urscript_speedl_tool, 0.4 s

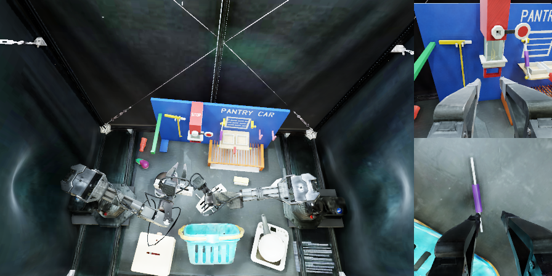R 63 1165 250, -10 97 21, 75 -6 66, 26. L -64 938 337, 23 1 97, 97 -5 -23, 23. Camera 1244, 4 89 45, 100 -5 0

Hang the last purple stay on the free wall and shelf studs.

speedl(in_tool([-0.017, -0.025, 0.016, 0.06, -0.12, -0.03]), a=5) # right
rq_move(149) # right
speedl(in_tool([0.000, 0.000, 0.000, 0.00, 0.00, 0.00]), a=5) # left
rq_move(156) # left
